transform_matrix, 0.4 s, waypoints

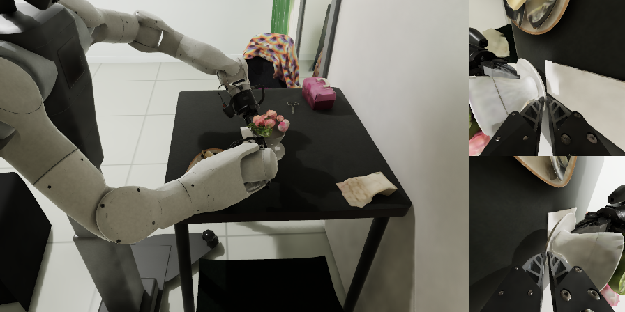R 524 75 59, 27 74 -61, -8 65 76, 4. L 513 210 60, 34 -69 -63, -4 66 -75, 4. Camera 372 -695 721, 4 77 -63, 100 -5 1
right matrix: -0.959 -0.082 0.271 0.524 0.155 0.649 0.745 0.075 -0.237 0.756 -0.610 0.059; gripper: 0.004
left matrix: -0.940 -0.039 0.340 0.513 -0.279 0.663 -0.695 0.210 -0.198 -0.747 -0.634 0.060; gripper: 0.004

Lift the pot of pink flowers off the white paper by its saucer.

right matrix: -0.958 -0.075 0.276 0.534 0.164 0.650 0.742 -0.003 -0.235 0.756 -0.611 0.057; gripper: 0.000
left matrix: -0.942 -0.028 0.333 0.524 -0.267 0.664 -0.698 0.130 -0.202 -0.747 -0.634 0.058; gripper: 0.000
